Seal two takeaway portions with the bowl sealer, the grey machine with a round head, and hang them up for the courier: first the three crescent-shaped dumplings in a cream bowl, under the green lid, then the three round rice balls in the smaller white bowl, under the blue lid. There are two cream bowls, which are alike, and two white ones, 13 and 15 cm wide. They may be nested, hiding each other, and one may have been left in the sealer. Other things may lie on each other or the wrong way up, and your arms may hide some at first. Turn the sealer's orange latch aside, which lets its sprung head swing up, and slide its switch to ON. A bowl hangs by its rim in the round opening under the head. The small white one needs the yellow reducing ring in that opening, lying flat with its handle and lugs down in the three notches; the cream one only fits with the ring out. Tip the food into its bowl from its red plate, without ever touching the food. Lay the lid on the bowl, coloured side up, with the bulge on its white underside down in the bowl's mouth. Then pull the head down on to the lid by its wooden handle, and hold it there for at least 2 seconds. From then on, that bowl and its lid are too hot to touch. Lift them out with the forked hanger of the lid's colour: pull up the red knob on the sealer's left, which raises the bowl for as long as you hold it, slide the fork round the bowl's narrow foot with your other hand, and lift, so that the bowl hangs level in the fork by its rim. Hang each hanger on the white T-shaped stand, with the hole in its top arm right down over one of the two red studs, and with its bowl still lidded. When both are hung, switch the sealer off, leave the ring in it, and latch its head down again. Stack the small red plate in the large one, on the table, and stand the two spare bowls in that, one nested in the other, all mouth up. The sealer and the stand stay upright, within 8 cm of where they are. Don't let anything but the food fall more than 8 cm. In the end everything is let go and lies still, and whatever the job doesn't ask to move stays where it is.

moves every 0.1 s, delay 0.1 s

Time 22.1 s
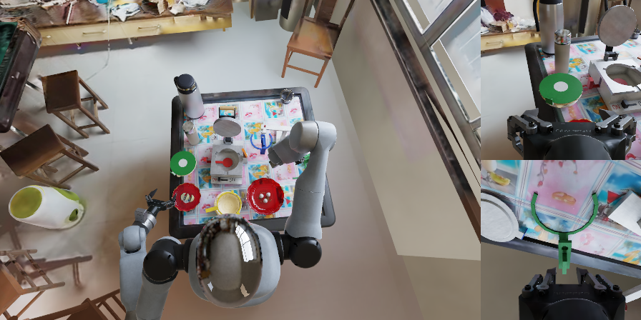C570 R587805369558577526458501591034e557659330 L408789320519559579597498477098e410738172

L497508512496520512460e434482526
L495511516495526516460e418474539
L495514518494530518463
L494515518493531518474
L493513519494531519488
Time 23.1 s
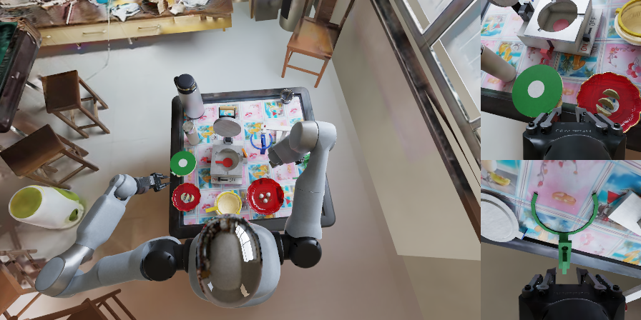C570 R587805369558577526458501591034e557659330 L407800336534588532523525406025e355707228

L492513520494531519500
L491514519494531519500
L492514517493530518500
L492513518493530518500
L493511515495524515500
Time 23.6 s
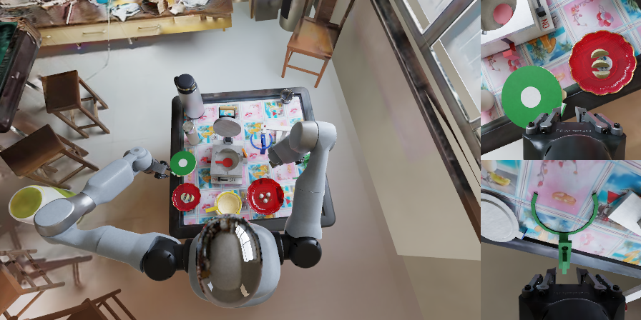C570 R587805369558577526458501591034e557659330 L404806346514599507461512409025e357685268

L495509511496517511500
L496506505497510507500
L497503503499506504500
L498502501
L499502499
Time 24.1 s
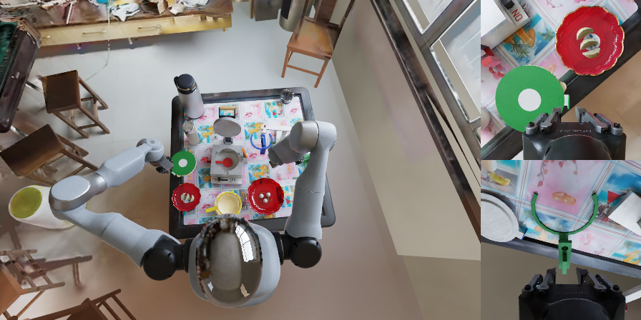C570 R587805369558577526458501591034e557659330 L403809350500600501440501420025e365680285

hold
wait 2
L499511500
L499521499499499501500
L498524498
L499521500
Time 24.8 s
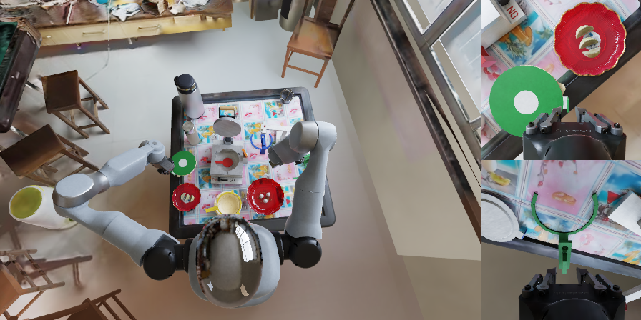C570 R587805369558577526458501591034e557659330 L403815349499600500440500420025e366681287

L498515501
L498511500
L499505501
hold
hold
